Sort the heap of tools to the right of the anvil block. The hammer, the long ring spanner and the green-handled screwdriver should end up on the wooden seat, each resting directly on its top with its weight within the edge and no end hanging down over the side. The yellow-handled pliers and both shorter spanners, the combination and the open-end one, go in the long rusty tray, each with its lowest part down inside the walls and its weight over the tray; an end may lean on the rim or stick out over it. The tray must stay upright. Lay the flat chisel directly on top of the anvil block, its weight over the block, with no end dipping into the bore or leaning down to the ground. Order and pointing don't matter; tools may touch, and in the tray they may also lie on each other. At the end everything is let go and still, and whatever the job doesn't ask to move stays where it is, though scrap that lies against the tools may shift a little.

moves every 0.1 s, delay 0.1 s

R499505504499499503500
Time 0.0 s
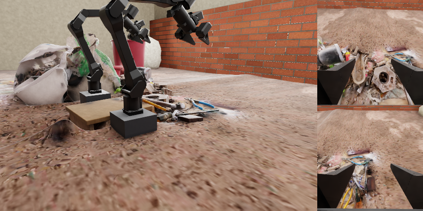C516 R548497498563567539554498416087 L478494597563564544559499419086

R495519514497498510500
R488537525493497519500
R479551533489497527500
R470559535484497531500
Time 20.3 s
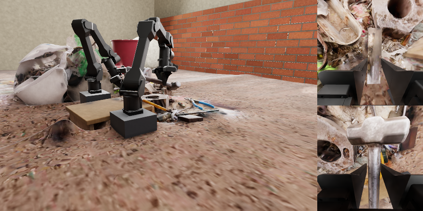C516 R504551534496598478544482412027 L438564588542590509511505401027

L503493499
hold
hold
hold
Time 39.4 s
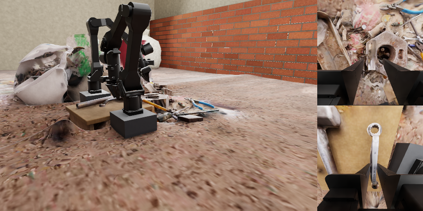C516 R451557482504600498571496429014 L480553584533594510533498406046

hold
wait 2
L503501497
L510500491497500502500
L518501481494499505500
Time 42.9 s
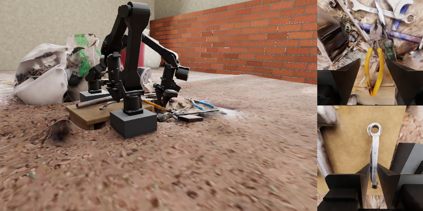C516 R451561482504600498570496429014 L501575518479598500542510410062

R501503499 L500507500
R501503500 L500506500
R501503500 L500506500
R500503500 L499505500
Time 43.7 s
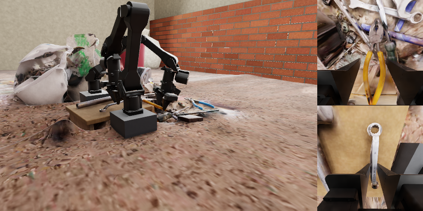C516 R451563482504600498571496429014 L501579518479598500542510410062

R501502499 L500504501
R501503499 L500504500
R500503500 L499505500
R500502500 L499505500
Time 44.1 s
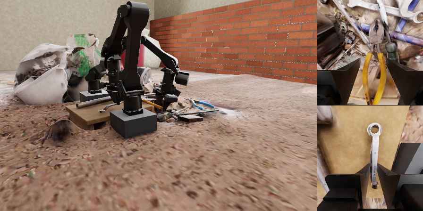C516 R451564482504600498571496429014 L501581518479598500542510410062

R500502500 L500505501
R500502500 L500503500
R500501499
hold
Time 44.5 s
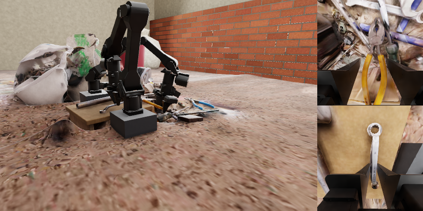C516 R451564482504600498571496429014 L501582518478598500542510410062

hold
hold
R501501499500500500531 L499500500500500500460
R501500499500500500531 L499500500500500500460
R501500499500500500527 L500500500500500500460
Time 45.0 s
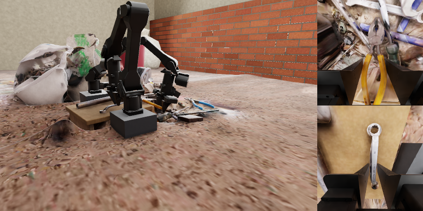C516 R451565481504600498571496429038 L501582519478598500543510410045

R500499501500500500506 L500500499500500500460
L501500499500500500460
L500500500500500500460
hold
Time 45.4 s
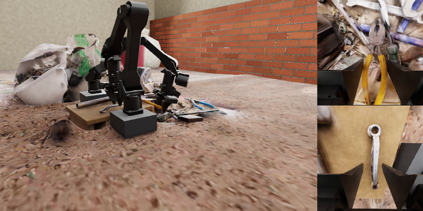C516 R451564482504600498570496429045 L501582518479598501543510410045

hold
R500487500 L498480499
R500474500 L495460498
R500467500 L497449505
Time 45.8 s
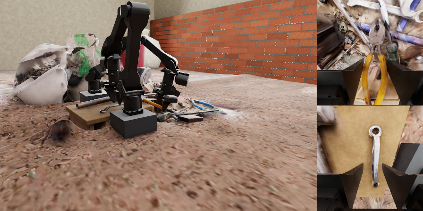C516 R451559482504600498570496429045 L500575518478598500542510410045

R500467500 L500450513
R500467500 L503455523
R499467500 L506458529
R500480500 L505475519
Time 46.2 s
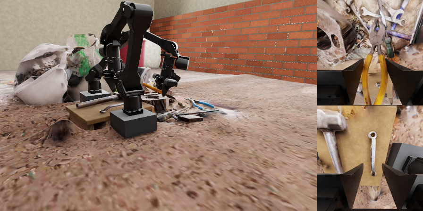C516 R451546482504600498571496429045 L502557525478598500543509410045

R500493500 L502491508
hold
hold
hold
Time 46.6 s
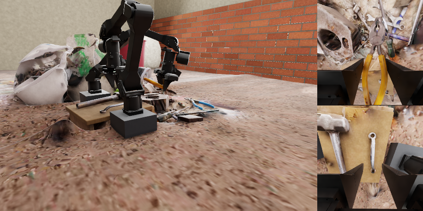C516 R451544482504600498571496429045 L502555527479598500542509410045

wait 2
L502499505
L506502517500498498490
L510504537500496496490
L511506557500494495490
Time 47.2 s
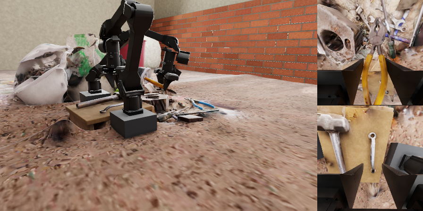C516 R451545482504600498571496429045 L504556533480598499546508411045

L511507573500493494490
L506508585501492493490
L498509595503491492490
L488509600504490492490
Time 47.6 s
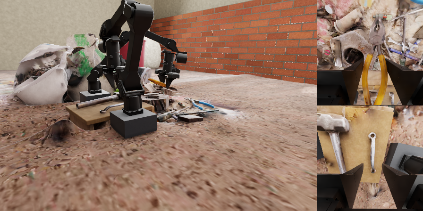C516 R451545482504600498571496429045 L506559566490599498556504417045

L477509602505490493490
L468508600506490493490
L459506593507490494490
L454505583507491496490
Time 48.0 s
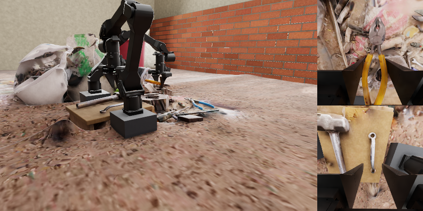C516 R451545482504600498571496429045 L494563606500600505568503427045

L453504569506492498490
L457504555506493498490
L466502540505495499490
L479501523503497499490
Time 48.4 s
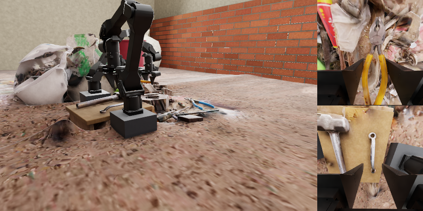C516 R451544482504600498571496429045 L479565627501599511575507434045

L493500509
hold
hold
hold
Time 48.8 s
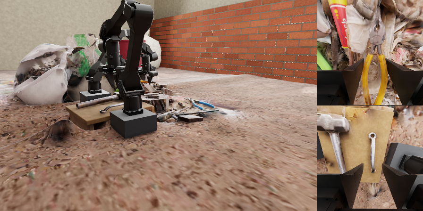C516 R451544482504600498571496429045 L475565631502599513576507435045

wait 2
R501501502
R502502507
R506504514
R510507521
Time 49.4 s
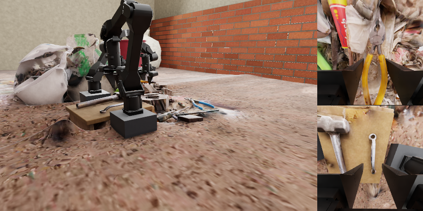C516 R451545484504600498570496429045 L475565631502599513576507435045

R514509528500498500500
R520511532
R527513534
R535516534500498500500
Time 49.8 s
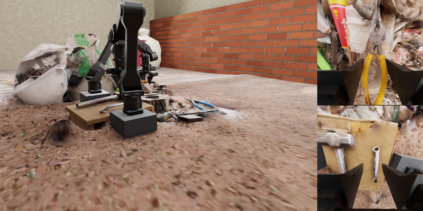C516 R458549495503600497572496430045 L475565631502599513576507435045

R542518533
R548520530500498500500
R552521524500498500500
R556522518500498501500
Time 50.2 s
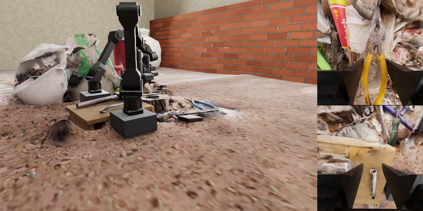C516 R478558508502600497573496432045 L475565631502599513576507435045

R557523512500497501500
R555523505
R551521500
R545519496500499500500
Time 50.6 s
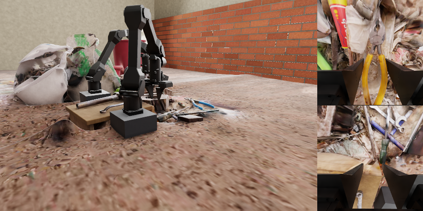C516 R499567511501600496575497434045 L475565631502599513576507435045

R537516494
R527512495
R516507496
R506503499
